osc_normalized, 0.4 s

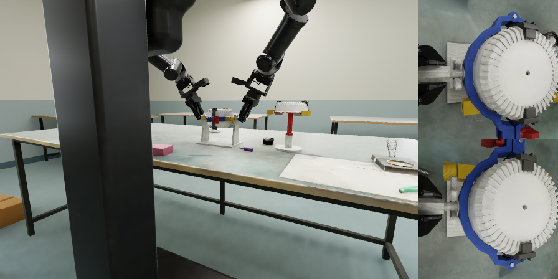R 497 -111 131, 1 42 -91, 100 -2 0, 21. L 503 132 132, -1 -46 -89, -100 2 0, 21. Camera -479 -451 212, 87 47 -18, 47 -88 0

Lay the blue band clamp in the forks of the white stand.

[0.002, 0.001, 0.000, 0.003, -0.008, 0.002, 0.25, 0.001, 0.004, 0.006, 0.000, 0.000, 0.000, 1.00]
